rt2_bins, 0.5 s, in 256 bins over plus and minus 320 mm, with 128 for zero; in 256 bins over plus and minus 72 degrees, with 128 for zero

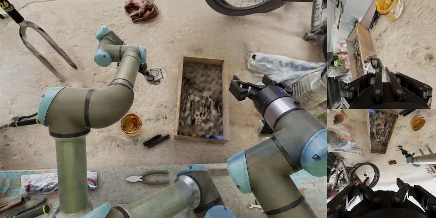R 402 -252 618, 83 2 -56, 1 100 6, 88. L 726 65 147, -24 -59 -77, 32 70 -64, 14. Camera 102 27 1140, 38 -4 -92, -6 -100 3

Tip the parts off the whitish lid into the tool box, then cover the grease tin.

0 128 128 128 128 128 128 0 125 76 130 132 126 128 254
